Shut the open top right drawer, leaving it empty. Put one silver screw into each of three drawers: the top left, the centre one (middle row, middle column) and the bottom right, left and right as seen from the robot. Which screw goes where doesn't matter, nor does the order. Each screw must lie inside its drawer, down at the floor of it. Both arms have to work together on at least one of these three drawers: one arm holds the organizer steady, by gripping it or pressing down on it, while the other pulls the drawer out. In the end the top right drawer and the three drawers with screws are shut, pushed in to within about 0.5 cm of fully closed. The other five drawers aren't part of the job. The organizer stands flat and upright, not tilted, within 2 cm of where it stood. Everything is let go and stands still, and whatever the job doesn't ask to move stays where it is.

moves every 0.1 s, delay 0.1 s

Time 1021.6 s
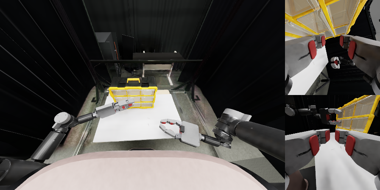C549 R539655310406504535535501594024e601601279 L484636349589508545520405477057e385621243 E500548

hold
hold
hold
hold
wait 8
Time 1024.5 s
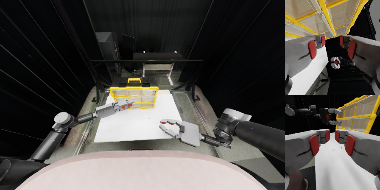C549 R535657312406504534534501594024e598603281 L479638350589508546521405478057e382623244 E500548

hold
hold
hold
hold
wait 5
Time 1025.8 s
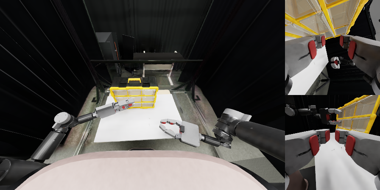C549 R535657312406504534534501594024e598603281 L479638350589508546521405478057e382623244 E500548

hold
hold
hold
hold
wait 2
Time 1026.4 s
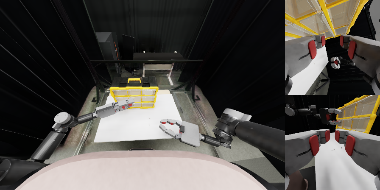C549 R535657312406504534534501594024e598603281 L479638350589508546521405478057e382623244 E500548

hold
hold
hold
hold
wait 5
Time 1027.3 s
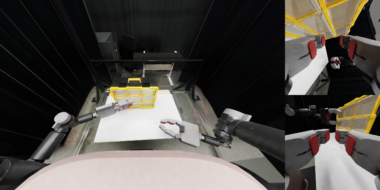C549 R535657312406504534534501594024e598603281 L480638350589508546521405478057e382623244 E500548

hold
hold
hold
hold
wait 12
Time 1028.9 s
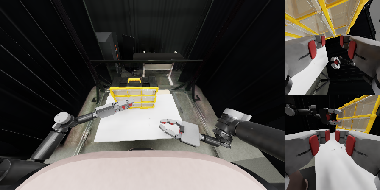C549 R535657312406504534534501594024e598603281 L480638350589508546521405478057e382623244 E500548

hold
hold
hold
hold
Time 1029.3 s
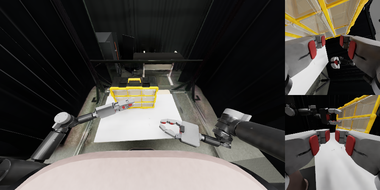C549 R535657312406504534534501594024e598603281 L480638350589508546521405478057e382623244 E500548

hold
L502501503
L503502506
L503501507
L503501506
L503501506
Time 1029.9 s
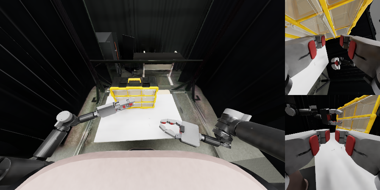C549 R535657312406504534534501594024e598603281 L480639353589508546521405478057e383623246 E500548

L502501504
L502501504
L502501504
L502500504
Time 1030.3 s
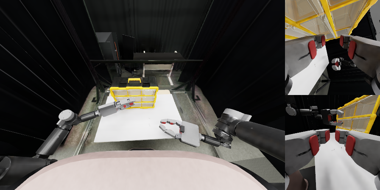C549 R535657312406504534534501594024e598603281 L481640354589508546521405478057e384623248 E500548

L502500504
L502500503
L502500503
L501501503
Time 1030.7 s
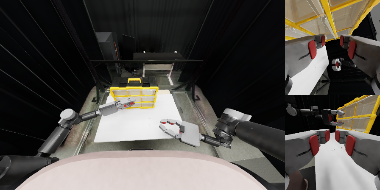C549 R535657312406504534534501594024e598603281 L482640356589508546521405478057e384622249 E500548

L501500502
L501500502
hold
L501500502
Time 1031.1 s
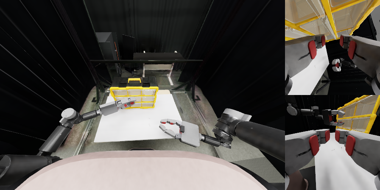C549 R535657312406504534534501594024e598603281 L483641357589508546521405478057e385622251 E500548

L501500502
L500499503
L500499503
L501500502
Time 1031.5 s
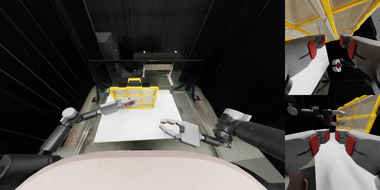C549 R535657312406504534534501594024e598603281 L483641358589508546521405478057e385622251 E500548

L501500502
L501499502
L500499502
hold
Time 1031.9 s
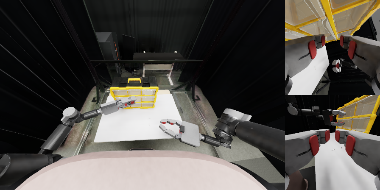C549 R535657312406504534534501594024e598603281 L483641359589508546521405478057e386622252 E500548

hold
hold
hold
hold
hold
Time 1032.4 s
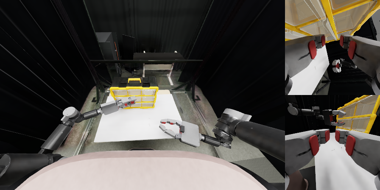C549 R535657312406504534534501594024e598603281 L483641359589508546521405478057e386622253 E500548

hold
hold
hold
hold
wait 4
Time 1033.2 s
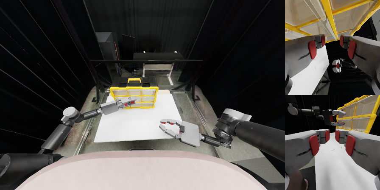C549 R535657312406504534534501594024e598603281 L483641359589508546521405478057e386622253 E500548

hold
hold
hold
hold
hold
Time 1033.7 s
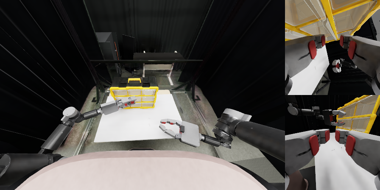C549 R535657312406504534534501594024e598603281 L483641359589508546521405478057e386622253 E500548

hold
hold
hold
hold
hold
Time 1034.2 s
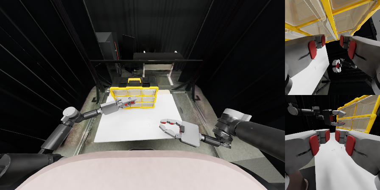C549 R535657312406504534534501594024e598603281 L483641359589508546521405478057e386622253 E500548

hold
hold
hold
hold
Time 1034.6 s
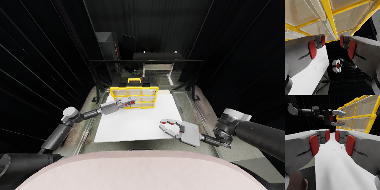C549 R535657312406504534534501594024e598603281 L483641359589508546521405478057e386622253 E500548

hold
hold
hold
hold
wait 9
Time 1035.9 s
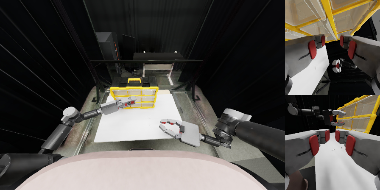C549 R535657312406504534534501594024e598603281 L483641359589508546521405478057e386622253 E500548

hold
hold
hold
hold
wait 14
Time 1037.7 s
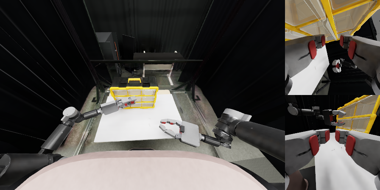C549 R535657312406504534534501594024e598603281 L483641359589508546521405478057e386622253 E500548

hold
hold
hold
hold
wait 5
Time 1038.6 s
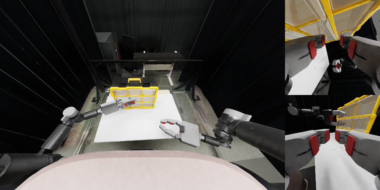C549 R535657312406504534534501594024e598603281 L483641359589508546521405478057e386621253 E500548

L501499503
L501499506
L501499505
L501498504
L501497504
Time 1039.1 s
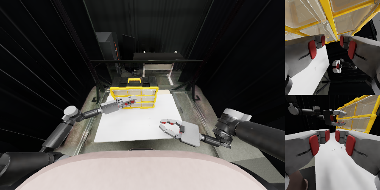C549 R535657312406504534534501594024e598603281 L483641361589508546521405478057e386621254 E500548

L501495502
L500493501
L500492500
L500493500
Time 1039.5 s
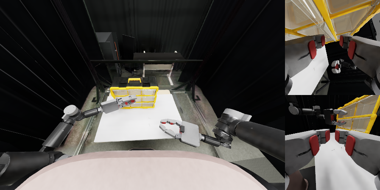C549 R535657312406504534534501594024e598603281 L484639361589508545520405478057e386621255 E500548

L500493500
L500493500
L500495500
L500497501
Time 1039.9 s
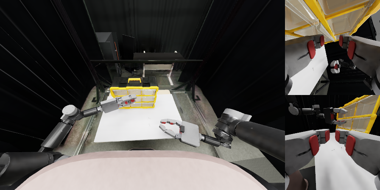C549 R535657312406504534534501594024e598603281 L484637361589509545520405478057e385621255 E500548

hold
hold
hold
L500499500501500500505
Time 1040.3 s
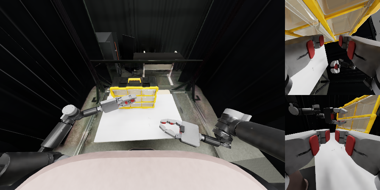C549 R535657312406504534534501594024e598603281 L484637361589509545520405478057e385621255 E500548

hold
hold
hold
hold
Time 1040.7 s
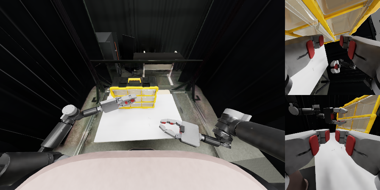C549 R535657312406504534534501594024e598603281 L484637361589508545520405478060e385621255 E500548

hold
hold
hold
hold
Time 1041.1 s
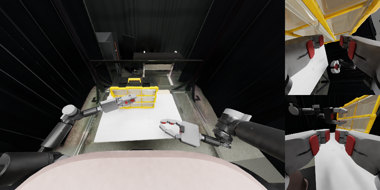C549 R535657312406504534534501594024e598603281 L484637361589508545520405478060e385621255 E500548

hold
hold
hold
hold
hold
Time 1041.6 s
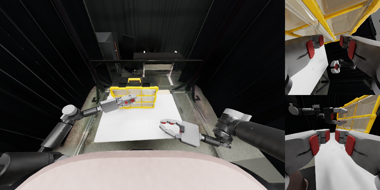C549 R535657312406504534534501594024e598603281 L484637361589508545520405478060e385621255 E500548

hold
hold
hold
hold
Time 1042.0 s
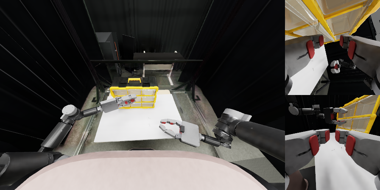C549 R535657312406504534534501594024e598603281 L484637361589508545520405478060e385621255 E500548

hold
hold
hold
hold
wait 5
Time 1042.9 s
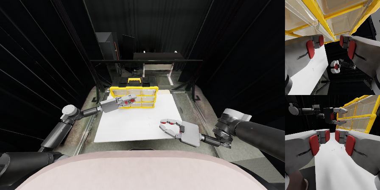C549 R535657312406504534534501594024e598603281 L484637361589508545520405478060e385621255 E500548

hold
hold
hold
hold
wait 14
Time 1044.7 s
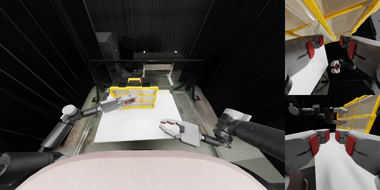C549 R535657312406504534534501594024e598603281 L484637361589508545520405478060e385621255 E500548

hold
hold
hold
hold
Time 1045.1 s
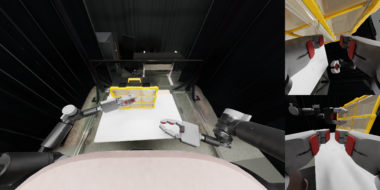C549 R535657312406504534534501594025e598603281 L484637361589508545520405478060e385621255 E500548

hold
hold
hold
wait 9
L500498499
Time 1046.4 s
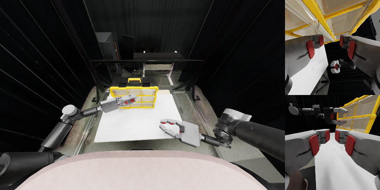C549 R535657312406504534534501594024e598603281 L484637361589508545520405478060e385621255 E500548

L500497498
L500498497
L500499497
L501500497
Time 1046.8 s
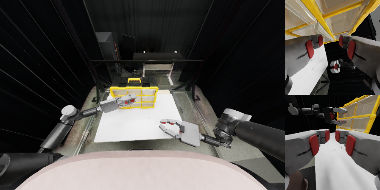C549 R535657312406504534534501594024e598603281 L484636360589508545521405477061e385621254 E500548

L501499497
L500499497
L500499498
L500500498
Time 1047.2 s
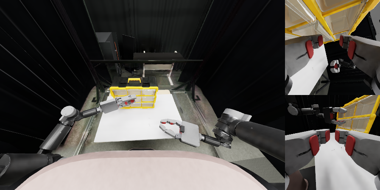C549 R535657312406504534534501594024e598603281 L484636359589508545521405477062e385621253 E500548

L500499498
L500499497
L500500497
L500499498
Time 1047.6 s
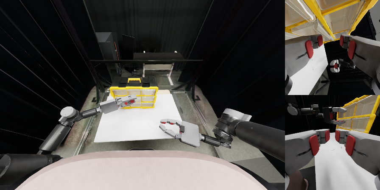C549 R535657312406504534534501594024e598603281 L484636358589508545521405477061e385622252 E500548

L501499498
hold
hold
hold
